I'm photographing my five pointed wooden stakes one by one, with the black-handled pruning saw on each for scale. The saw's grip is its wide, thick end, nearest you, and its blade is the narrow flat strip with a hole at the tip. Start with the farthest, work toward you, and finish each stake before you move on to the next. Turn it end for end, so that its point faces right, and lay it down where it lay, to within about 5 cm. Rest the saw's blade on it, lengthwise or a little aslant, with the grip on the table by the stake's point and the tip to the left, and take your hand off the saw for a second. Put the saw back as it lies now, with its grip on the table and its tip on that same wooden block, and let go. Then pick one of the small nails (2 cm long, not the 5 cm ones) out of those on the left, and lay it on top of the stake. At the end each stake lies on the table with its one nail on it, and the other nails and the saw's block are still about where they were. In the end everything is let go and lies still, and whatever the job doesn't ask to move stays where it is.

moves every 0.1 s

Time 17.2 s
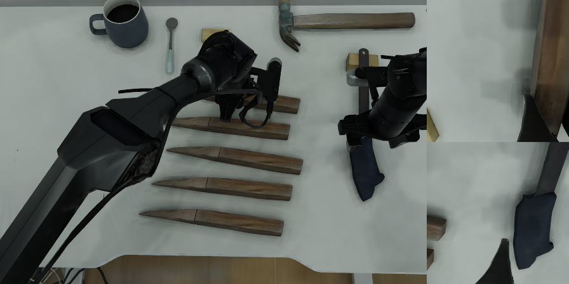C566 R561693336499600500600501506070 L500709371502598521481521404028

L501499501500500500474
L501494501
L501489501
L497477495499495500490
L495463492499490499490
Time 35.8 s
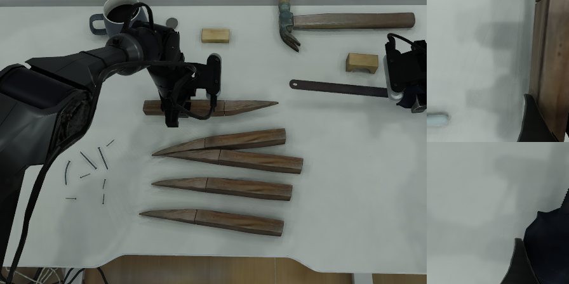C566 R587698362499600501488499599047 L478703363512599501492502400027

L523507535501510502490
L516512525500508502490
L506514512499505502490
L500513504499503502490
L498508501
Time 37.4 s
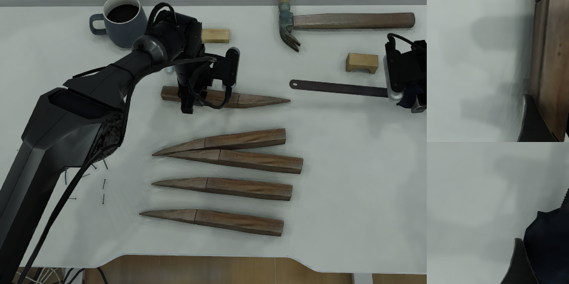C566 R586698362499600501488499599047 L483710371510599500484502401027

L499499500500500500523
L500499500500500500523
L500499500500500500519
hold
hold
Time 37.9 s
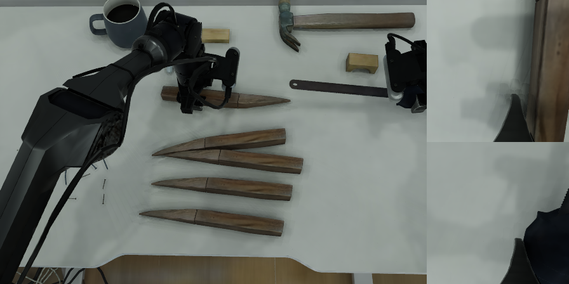C566 R586698362499600501488499599047 L483710371510600500483502401049

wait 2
L500496500
L500492500
L499481499
L498472498
L487474489500499501500
L477480481
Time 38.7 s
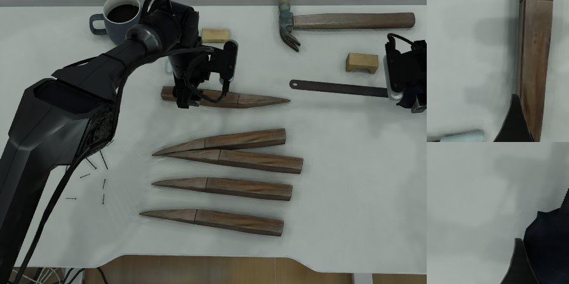C566 R586698362499600501488499599047 L481701368509600499483500401049

R496500500 L460491468500498502500
R492500500 L449498462501497502500
R473500501500501500490 L441500457502496502500
R456500502 L438500455502496502500
R434500502500502499490 L438500455502496502500
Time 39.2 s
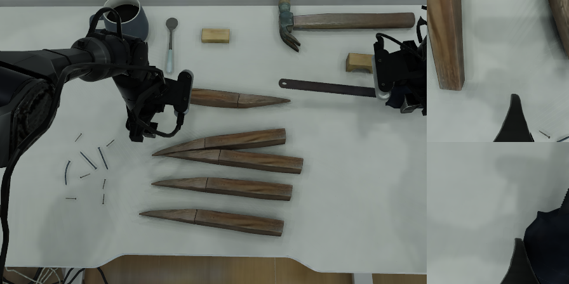C566 R581698362499600500489500599047 L461699351506600497487497401049

R422500502500501498490 L439500455502497502500
R423502502500502497490 L439500454502497502500
R429504502500502497490 L439500453502497502500
R450514501500502497490 L439501453502497502500
R468522500 L440502453501497503500
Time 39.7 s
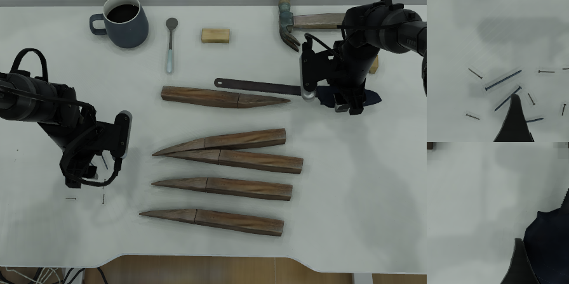C566 R550699363501600500490500600047 L433698328503600497493497400049

R487527500 L450504462501498503500
R496528502 L459506469
R499521503 L475508483
R498513505 L486508492
R498506506 L495507499
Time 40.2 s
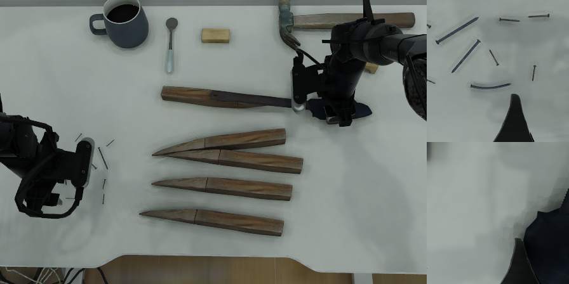C566 R549708362502600498491502600047 L420699319501600497494497400049

R498503506 L498506499
R498502505 L499506497
R498503504 L499505496
R499503504 L499505496
R499502504 L499505496
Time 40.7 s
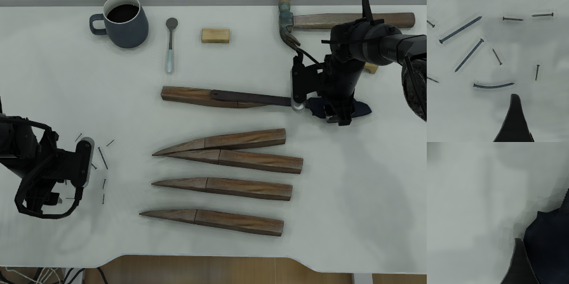C566 R549708363502600499492501600047 L420699320501600499494499400049

R499501502 L499505496
L499504497
L499503498
hold
hold
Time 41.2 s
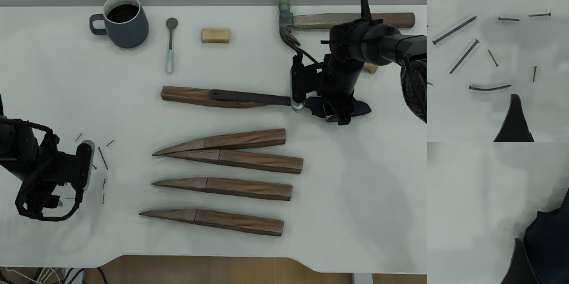C566 R549708363503600500492501600047 L420701319501600498494498400049

hold
hold
hold
R500500500500500500524
R500500500500500500524
R500500500500500500519
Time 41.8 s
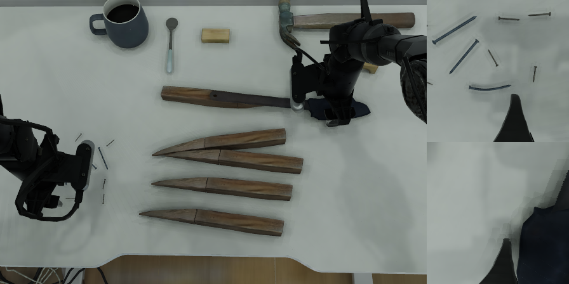C566 R549708363503600500491501600068 L420701319501600498494498400049

hold
R500495500
R500490500
R500473500
R500458500
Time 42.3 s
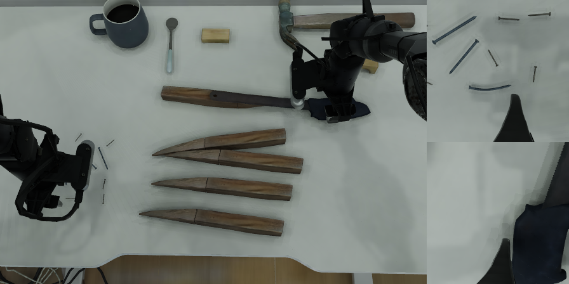C566 R548704365502600502492499600069 L420701319501600498494498400049

R501461498
R502472494
R502487492497500500500
R502495491496500500500
R502499492497500500500
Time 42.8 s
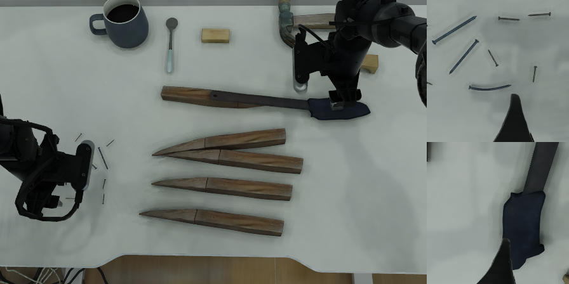C566 R548695366502600503492497600069 L420701319501600498494498400049

R502500492
R502500493
R502499494
R501499496
R500499497
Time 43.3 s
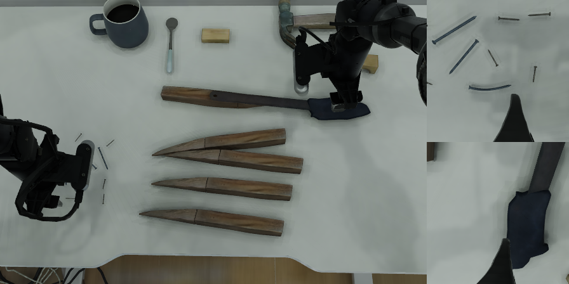C566 R548695365503600501491499600069 L420701319501600498494498400049

R500500497
hold
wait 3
R500502500
R500505500
R499517498500499501500
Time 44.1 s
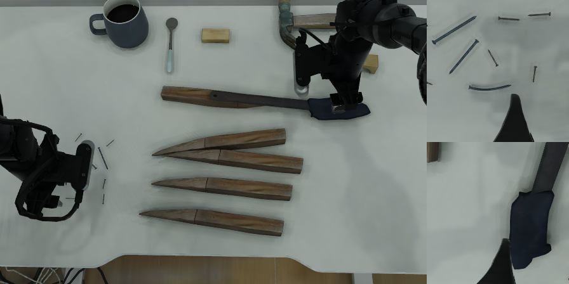C566 R548695364502600500491500600069 L420701319501600498494498400049

R499529497
R499538497
R499542498
R499532500
R499522501
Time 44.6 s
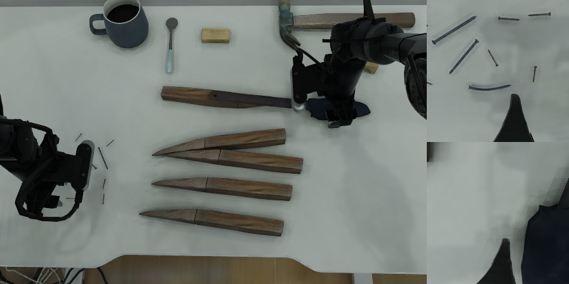C566 R548707361502600499490502600069 L420701319501600498494498400049

R499512503
R499506504
R499504504
R499504504
R499504504
R499504504
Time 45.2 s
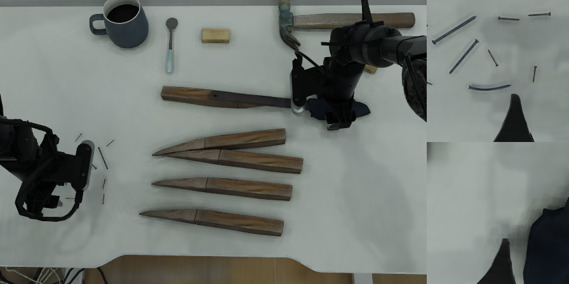C566 R548709361502600499490501600069 L420701319501600498494498400049

R499503504
R500501503
R500500503
hold
hold
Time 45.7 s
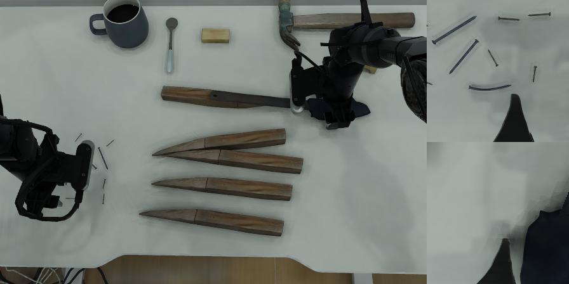C566 R548709362502600500490500600069 L420701319501600498494498400049

hold
hold
hold
R500500500499500500460
R500500500499500500460
R500500499499500500460
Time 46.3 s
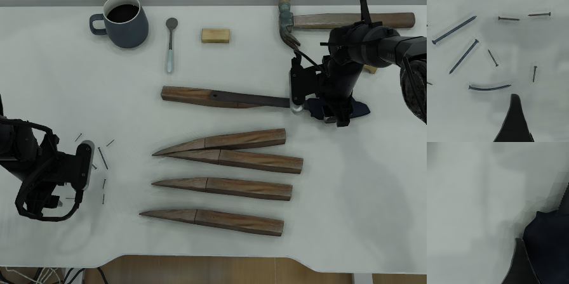C566 R548709363501600501490500600046 L420701319501600498494498400049

R500500498499500500460
R500500498500500500460
R500500498500500500460
R500496498
R501492498
R501479498499501500490
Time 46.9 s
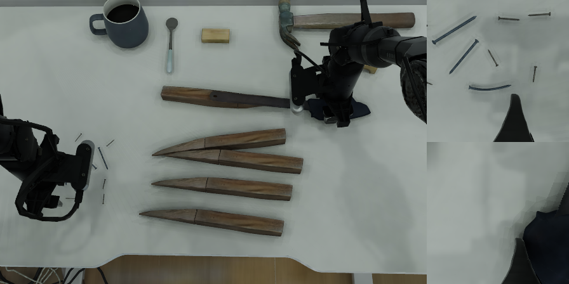C566 R548709363502600500490500600046 L420701319501600498494498400049

R501467499500502501490
R503466494500511501490
R505472489500519501490
R511484481499532500490
R515492476499541501490
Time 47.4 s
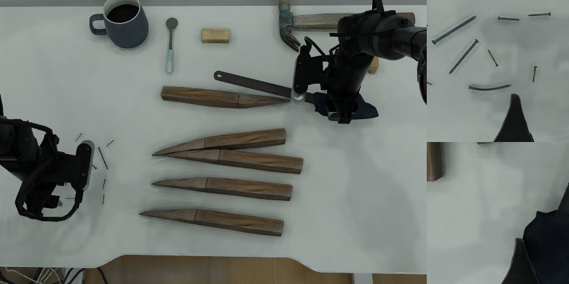C566 R549699358501600498512502599046 L420701319501600498494498400049

R517495475500547501490
R517496478502548501490
R516495479502549501490
R516495479502549501490
R517495478502550501490
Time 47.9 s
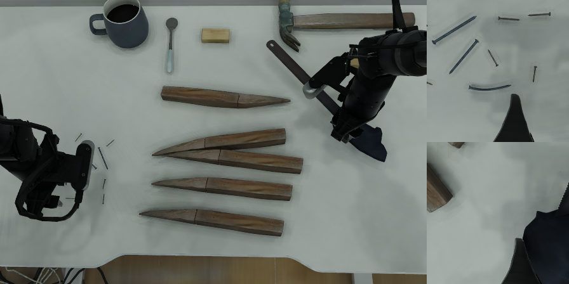C566 R555699347501600496566502575046 L420701319501600498494498400049

R516496478503550501490
R516499479503548501490
R515501480503545501490
R511510486503535501490
R508518491503526500490
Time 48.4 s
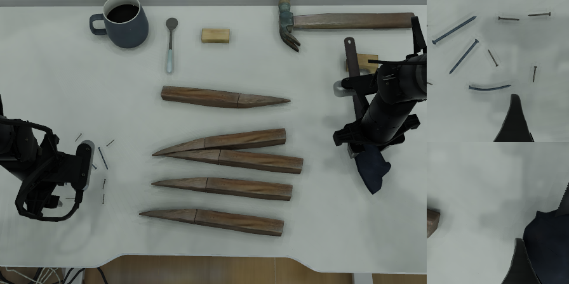C566 R560700336500600498598501519046 L420701319501600498494498400049

R505523497502515500490
R504527498501508500490
R503521498
R502513500
R502505502
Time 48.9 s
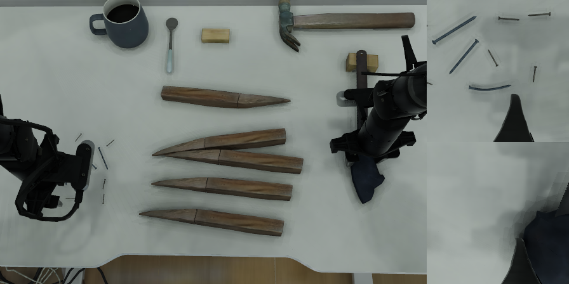C566 R561709335500600498600501509046 L420701319501600498494498400049

R502502503
R502501503
R502500503
R502500503
R502500503
R502500503
R501500502
hold
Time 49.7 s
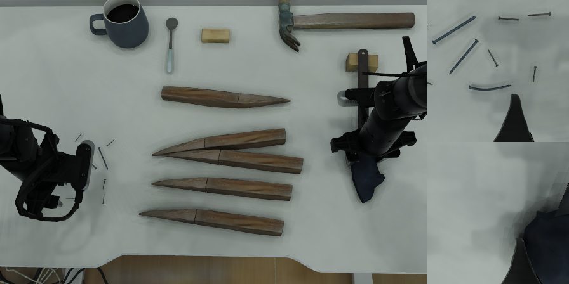C566 R561709335500600499600501508046 L420701319501600498494498400049

hold
hold
hold
R500500500500499500524 L500500500500499500467
R500500500500499500524 L500500500500499500467
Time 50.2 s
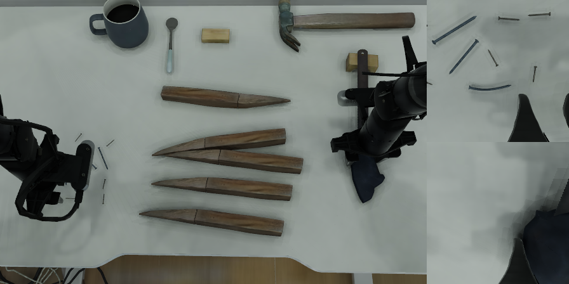C566 R561709335500600499600500508057 L420701319501600498494498400027

R500499500500499500520 L500502500500499500480
L500504500
R500493500 L500513500500501500500
R500487500 L500521500
R500467500 L500526501
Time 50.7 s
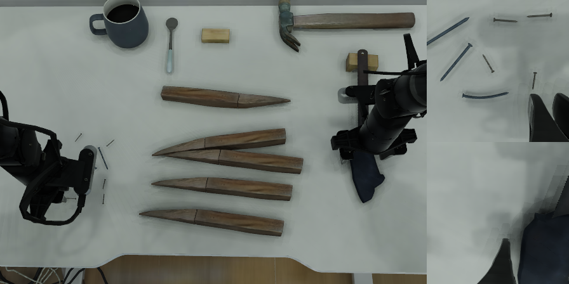C566 R561708336499600500600501508068 L420704318501600497494497400016

R500450498 L500527503
R501454495 L500519505
R501467492 L500512508
R501484490 L500505509
R501494490 L500503508
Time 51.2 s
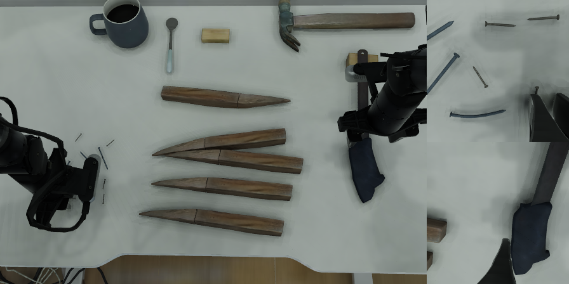C566 R561692338500600502600500509068 L420711316501600496493496400016

R501498491 L500503508
R500499492 L500503508
R500499492 L500503508
R500499492 L500503507
R500499494 L500503507
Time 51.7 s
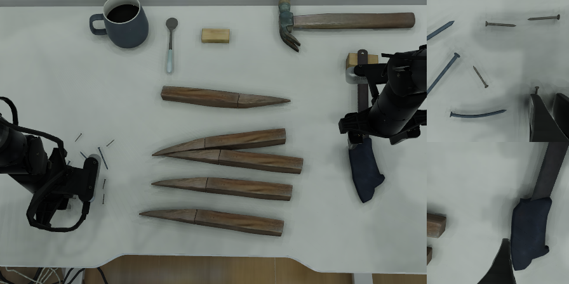C566 R561692337500600500600500509068 L420711317501600496493496400016

R500500496 L500503507
L500503507
L500503507
L500503507
L500503507
L500503507
L500500507
L500496507
L499493507
L500490507
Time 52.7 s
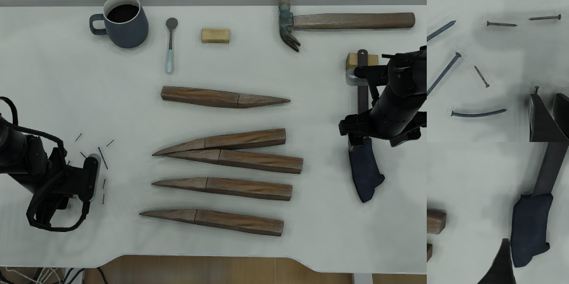C566 R561692336500600500600500509069 L420711317501600497493497400016

L500491507
L500493506
L500495504
L500496504
L500496504
L500496504
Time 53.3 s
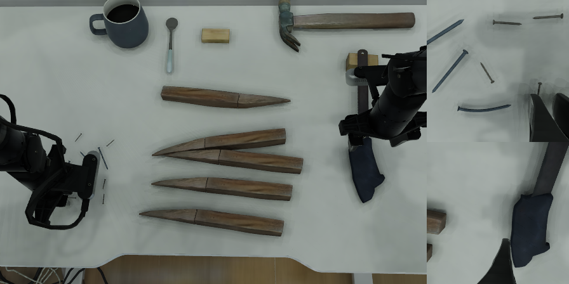C566 R561692336500600500600500509069 L420709318501600498493498400016

L500497504
L500498503
L500499503
L500499502
hold
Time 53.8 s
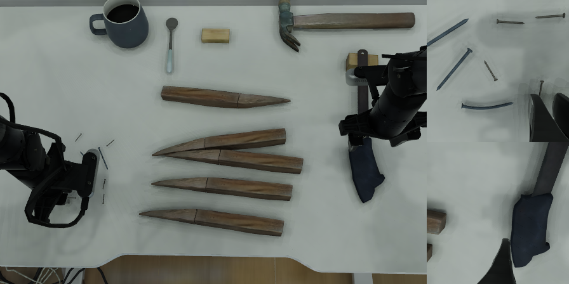C566 R561692336500600500600500509069 L420709318501600498493498400016

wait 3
L499503501500501500500
L499505501
L500507501
L500510499
L500511498
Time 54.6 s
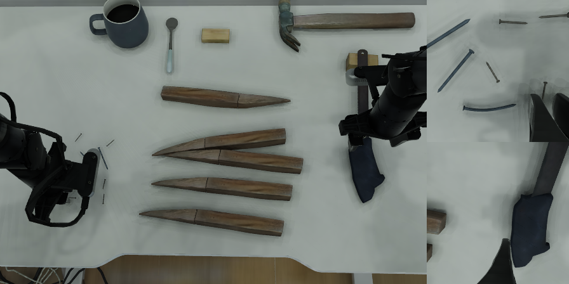C566 R561692336500600500600500509069 L420710319501600498492498400016

L500510499
L500507500
L500505500
L500504500
L500504499
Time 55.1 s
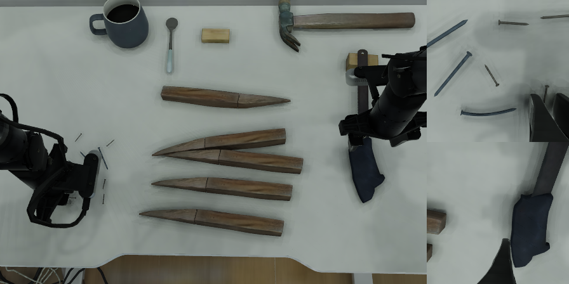C566 R561692336500600500600500509069 L420711319501600498492498400016

L500504499
L500503499
L500502499
L500502499
L500501499500501500485
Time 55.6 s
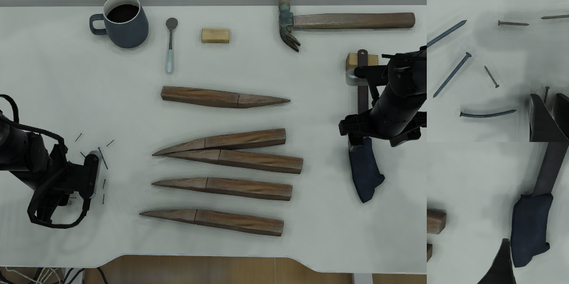C566 R561692336500600500600500509069 L420712319501600498492498400010

L500501499500501500485
hold
hold
hold
hold
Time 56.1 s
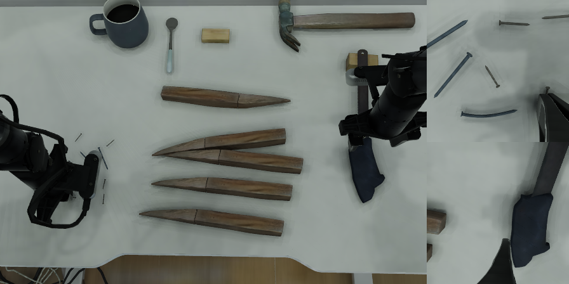C566 R561692336500600500600500509069 L420712319501600498492498400001

L500496499
L500492499
L500480499
L500468499
L500468498
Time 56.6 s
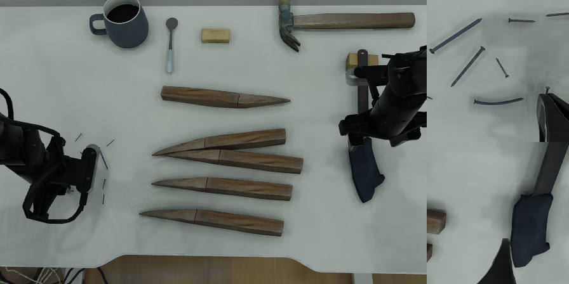C566 R561692336500600500600500509069 L420706321501600501491501400001

L500476494
L500486493
L501491493
L501494494
L501495495
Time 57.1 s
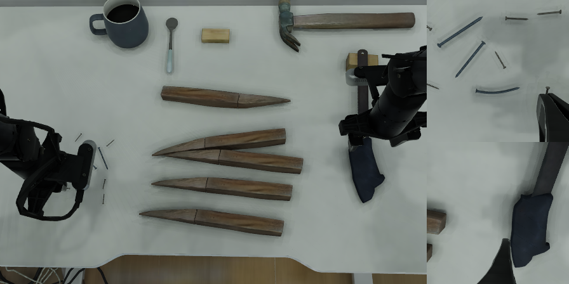C566 R561692336500600500600500509069 L420703321500600500490500400001

L501495495
L501495495
L500496496
L500498497
hold
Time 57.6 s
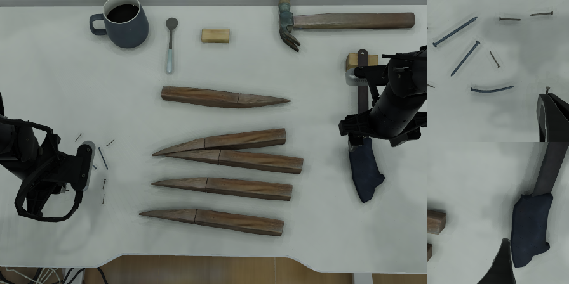C566 R561692336500600500600500509069 L420701319501600498491498400001

hold
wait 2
L503498503
L506497506
L521492519501501500500
L536487534
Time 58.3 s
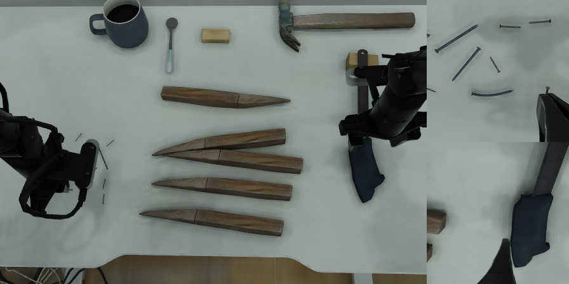C566 R561692336500600500600500509069 L423700321501600497492497400001

L551487549503502500500
L559490555503503500500
L563496555502503500500
L564501554
L564503553500502500500
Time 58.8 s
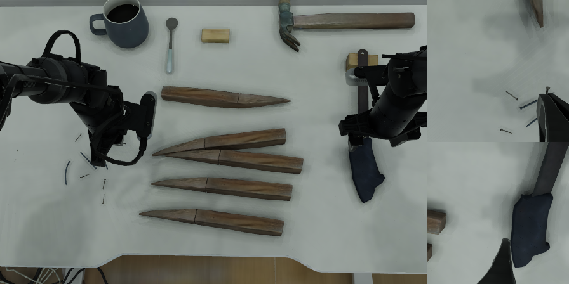C566 R561692336500600500600500509069 L448697343502600501489501401001

L564503553500503500500
L564503553501503500500
L564504553
L560508550501502501500
L556511546
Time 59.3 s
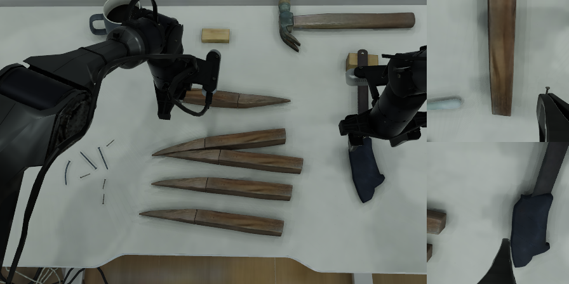C566 R561692336500600500600500509069 L475699365503600502485503401001

L541514533500502501500
L527515521
L513512510
L505508504
L503503501
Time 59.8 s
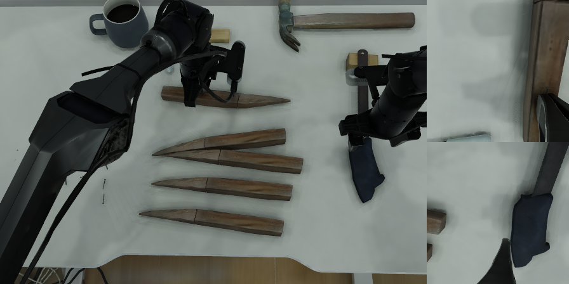C566 R561692336500600500600500509069 L483704372502600500484501401001

L503501502
L503500502
L503500502
L502501502
L502501502
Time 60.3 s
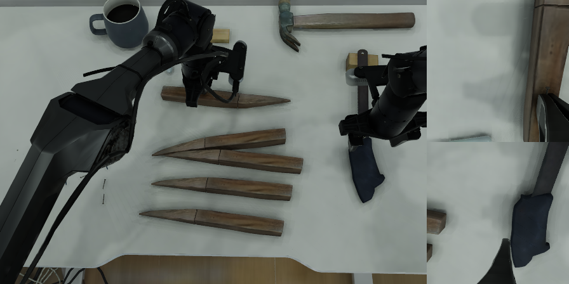C566 R561692336500600500600500509069 L484704372502600501484501401001

hold
hold
hold
hold
L500499500500500500540
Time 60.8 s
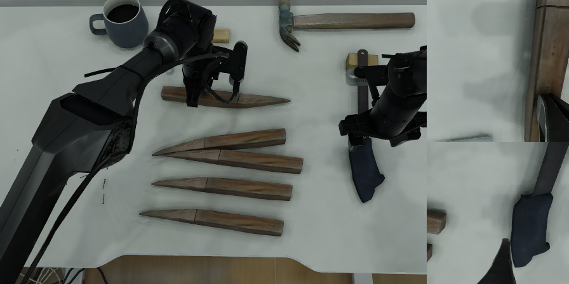C566 R561692336500600500600500509069 L484705372502600502484502401006

L500500500500500500540
L500499500500500500538
L500499500500500500517
L500497500500500500505
L500494500
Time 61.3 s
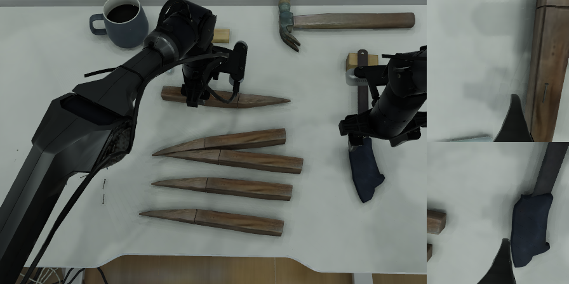C566 R561692336500600500600500509069 L484705372502600501484502401049

L506485495500499500500
L512476490500497500500
L527475476499493499500
L540478464499490499500
L551488454498488499500
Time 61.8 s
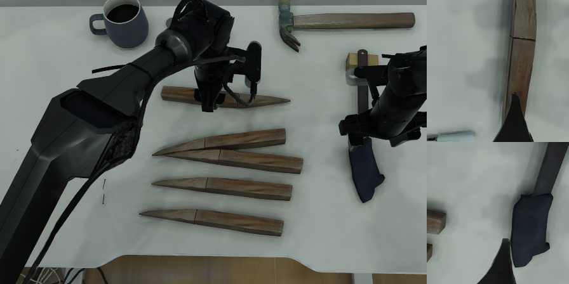C566 R561692336500600500600500509069 L493698364501600500492500400049

L558494450498486499500
L553497456499487498500
L546497461499488498500
L529497475500491499500
L517497487500494499500
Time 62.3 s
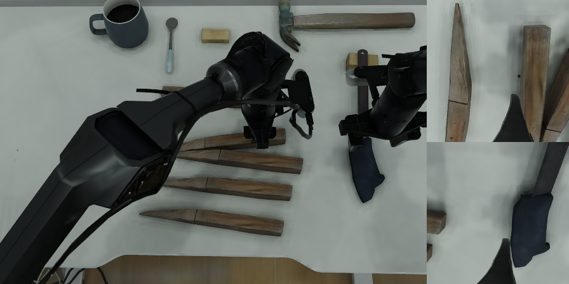C566 R561692336500600500600500509069 L511697346501600498506498400049

L506497496500496499500
L502497501
L500498502
L500498502
L500498502
L500498502
L500498502
L500498502
L500498501
L500498501
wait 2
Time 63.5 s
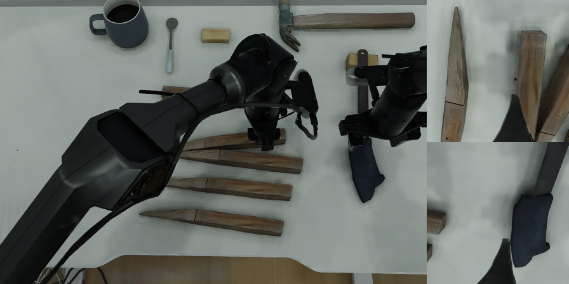C566 R561692336500600500600500509069 L512697346502600499509499400049

L500500500500500500489
L499501500500500500489
L498507501500500500494
L497512502
L497519501
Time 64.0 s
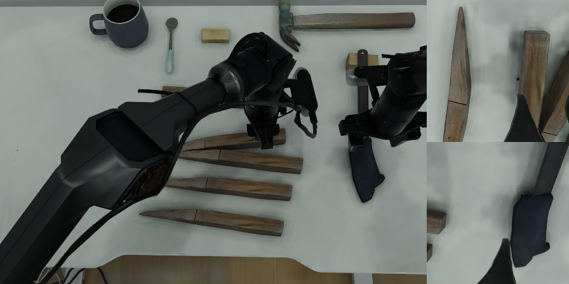C566 R561692336500600500600500509069 L512697347502600500509499400039

L497526500
L497532498
L497534497
L498530498
L499526499
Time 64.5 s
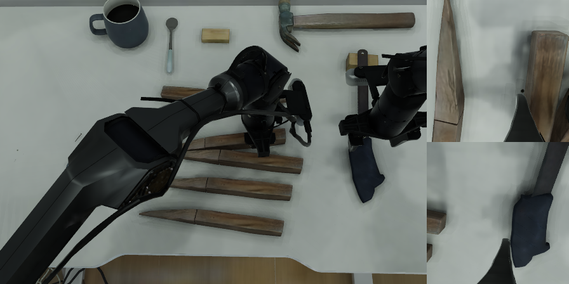C566 R561692336500600500600500509069 L511706347501600499510498400039

L500518500
L501513500
L501509500
L501507500
L500506500
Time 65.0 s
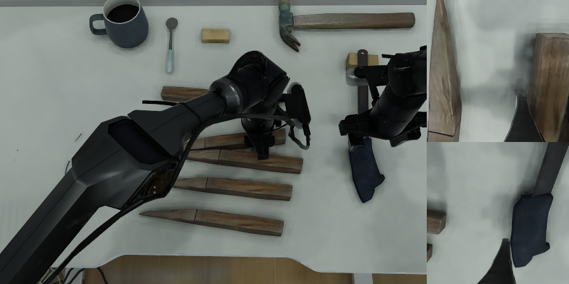C566 R561692336500600500600500509069 L511709347502600499510499400039

L500506500
L500506500
L500505500
L500504500
hold
hold
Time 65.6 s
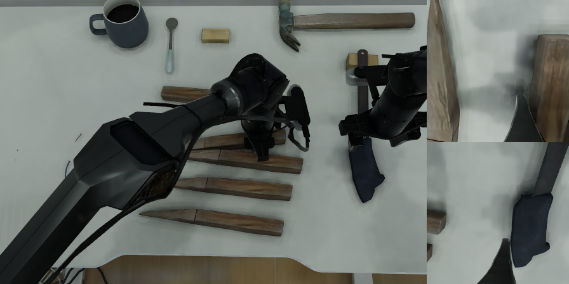C566 R561692336500600500600500509069 L511711347502600499509499400039

hold
hold
L500500500500500501462
L500500500500500501462
L499500499500500501474
L499500499499500501474
